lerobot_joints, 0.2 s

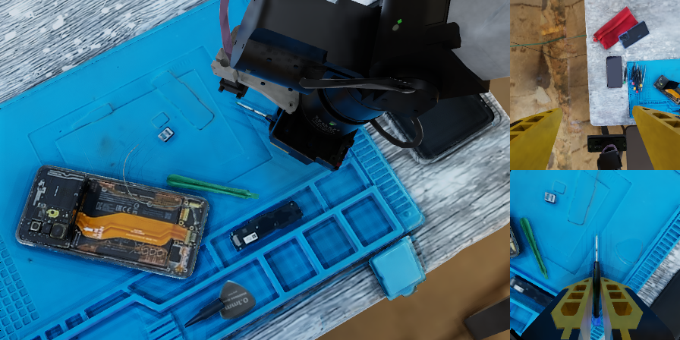R joints 47 104 60 -29 5 12, 264 -133 24, 27 17 -95, 56 -83 1, 9. L joints 13 78 98 -84 6 12, 275 443 307, 46 -1 -89, -2 -100 0, 94. Camera 56 30 667, 28 -16 -95, -50 -87 0
{"right_j1.pos": 47.5, "right_j2.pos": 103.5, "right_j3.pos": 60.4, "right_j4.pos": -28.9, "right_j5.pos": 4.6, "right_j6.pos": 12.4, "right_grip.pos": 10, "left_j1.pos": 12.9, "left_j2.pos": 77.6, "left_j3.pos": 98.4, "left_j4.pos": -84.0, "left_j5.pos": 6.5, "left_j6.pos": 12.2, "left_grip.pos": 100}

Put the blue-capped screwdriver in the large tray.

{"right_j1.pos": 47.6, "right_j2.pos": 100.4, "right_j3.pos": 62.8, "right_j4.pos": -33.2, "right_j5.pos": 4.3, "right_j6.pos": 12.2, "right_grip.pos": 4, "left_j1.pos": 12.9, "left_j2.pos": 77.6, "left_j3.pos": 98.4, "left_j4.pos": -84.0, "left_j5.pos": 6.5, "left_j6.pos": 12.2, "left_grip.pos": 100}
